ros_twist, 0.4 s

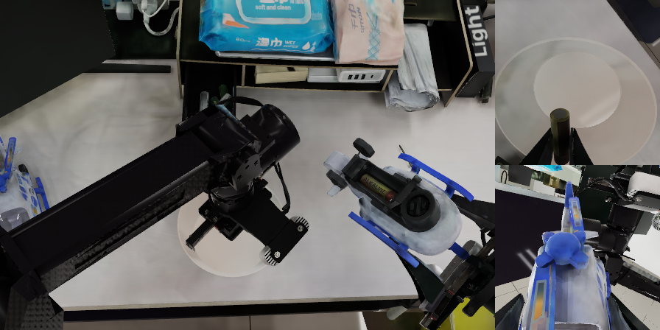R 214 -227 277, 71 70 -1, -67 68 -31, 68. L 298 -37 91, 6 -10 -99, -70 71 -11, 14. Camera -5 -2 849, 45 -6 -89, -4 -100 5

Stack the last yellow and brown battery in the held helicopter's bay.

right_twist: {linear: {x: 0.000, y: 0.000, z: 0.000}, angular: {x: 0.00, y: 0.00, z: 0.00}}
right_gripper: {position: 0.029}
left_twist: {linear: {x: -0.045, y: 0.052, z: 0.073}, angular: {x: -0.26, y: 0.29, z: 1.27}}
left_gripper: {position: 0.000}
